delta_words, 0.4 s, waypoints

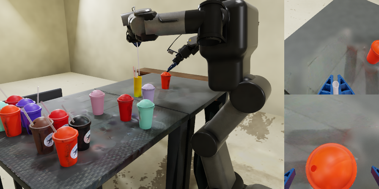R 214 302 1622, -65 75 13, 19 -1 98, 100. L -31 102 1423, 6 57 82, 100 -7 -2, 5. Camera 459, 0 30 95, 100 -1 0

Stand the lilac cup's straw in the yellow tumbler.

R left 12 down 28 away 1 tipaway 0 open 1 L right 1 down 95 away 1 tipaway 0 close 5
